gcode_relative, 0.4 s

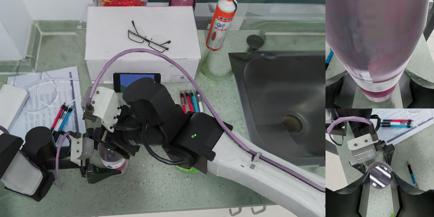R 243 70 224, 26 78 -57, 96 -29 4, 33. L 245 64 61, 7 -99 -8, -100 -7 -1, 63. Camera 3 0 805, 47 -8 -88, -4 -100 7

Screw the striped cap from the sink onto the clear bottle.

T1 G91 G1 X-0.6 Y-0.4 Z-0.8 A-0.4 B0.0 C-17.2 S0.0
T2 G91 G1 X0.0 Y0.4 Z0.1 A-0.1 B0.1 C-0.1 S21.8
